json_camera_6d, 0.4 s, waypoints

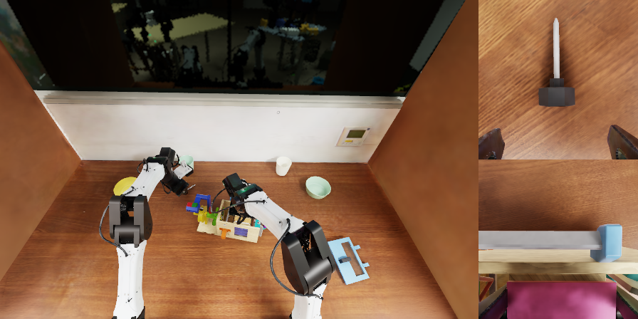R 23 205 865, 6 36 93, 98 14 -12, 57. L -274 133 994, 14 47 87, 80 47 -38, 68. Camera 886, 3 -69 -73
{"right": {"position": [0.023, 0.205, 0.865], "rotation": [0.170, -0.924, 0.342, 0.984, 0.138, -0.116], "gripper": 0.057}, "left": {"position": [-0.274, 0.133, 0.994], "rotation": [0.587, -0.747, 0.313, 0.798, 0.467, -0.381], "gripper": 0.068}}

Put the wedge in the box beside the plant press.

{"right": {"position": [0.023, 0.230, 0.878], "rotation": [0.154, -0.902, 0.403, 0.985, 0.110, -0.130], "gripper": 0.047}, "left": {"position": [-0.274, 0.134, 0.994], "rotation": [0.586, -0.747, 0.313, 0.798, 0.467, -0.381], "gripper": 0.068}}
